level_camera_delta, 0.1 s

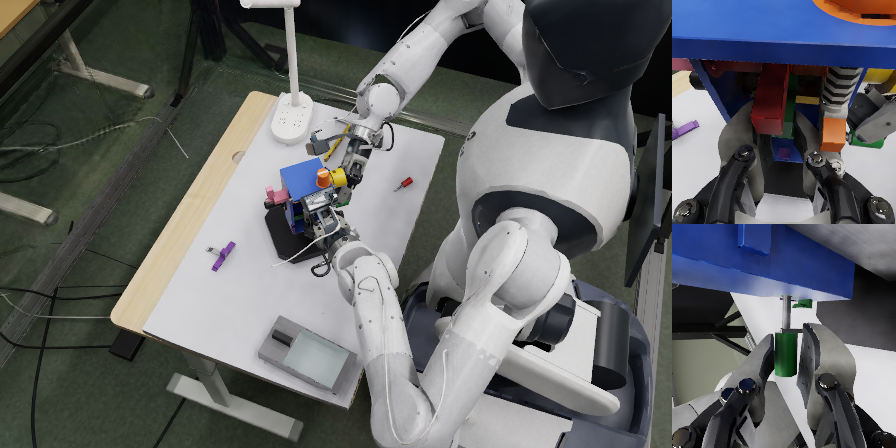R 9 1118 783, -37 52 -77, -30 72 63, 16. L -51 1059 725, -46 23 86, 88 0 48, 14. Camera 1244, 0 84 54, 100 0 0

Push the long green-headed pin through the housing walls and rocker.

R500500500500501501489 L503501501500501499498
